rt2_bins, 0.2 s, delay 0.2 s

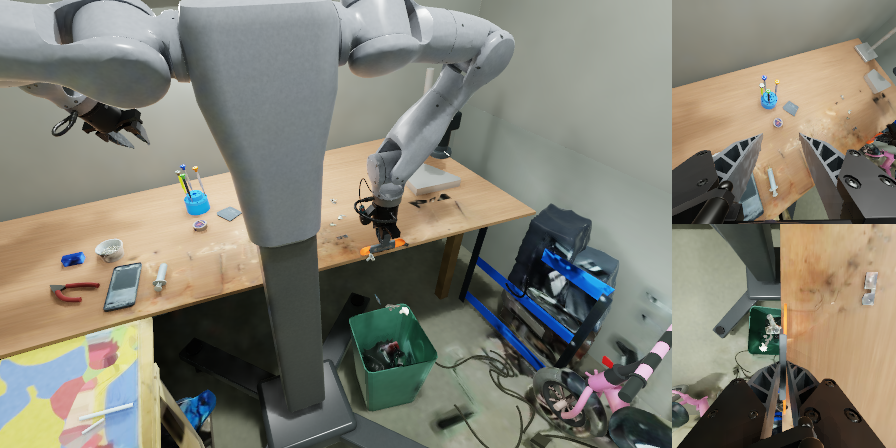R 86 -291 24, 1 0 -100, 100 0 1, 5. L 334 277 315, 35 -38 -85, -40 -89 23, 45. Camera -628 101 707, 75 -27 -60, -34 -94 -1

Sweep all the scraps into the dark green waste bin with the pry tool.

0 123 127 141 128 129 129 255 128 128 128 128 128 128 114
